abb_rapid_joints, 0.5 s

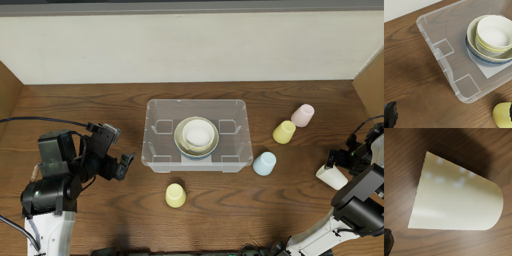R joints -43 116 94 -70 2 -18, 269 -520 95, -4 -1 -100, -45 -89 2, 91. L joints 8 60 67 -53 29 27, 290 214 287, 67 -38 -64, -49 -87 0, 93. Camera 21 20 883, 49 -2 -87, -3 -100 1
T_ROB_R: MoveAbsJ [-43.3,115.9,94.4,-69.7,1.9,-18.3], vmax, fine, tool0;
T_ROB_R: g_MoveTo 91.1;
T_ROB_L: MoveAbsJ [7.7,60.3,66.9,-52.6,28.9,26.7], vmax, fine, tool0;
T_ROB_L: g_MoveTo 92.5;

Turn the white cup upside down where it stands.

T_ROB_R: MoveAbsJ [-44.1,114.7,94.6,-69.4,-0.4,55.1], vmax, fine, tool0;
T_ROB_R: g_MoveTo 91.8;
T_ROB_L: g_MoveTo 92.6;
